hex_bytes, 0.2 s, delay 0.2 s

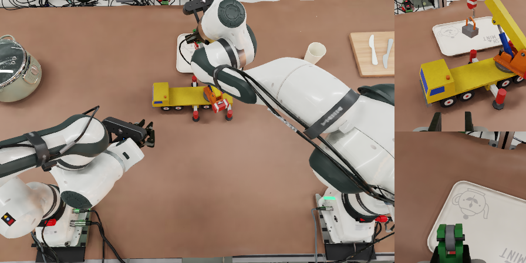R -5 777 658, -23 83 51, 92 2 39, 23. L -181 801 323, 29 58 76, 94 -2 -35, 27. Camera 1033, -1 94 35, 100 1 0

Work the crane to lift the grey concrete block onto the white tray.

7F08828C179472B8A8FEA800800800800800800B50
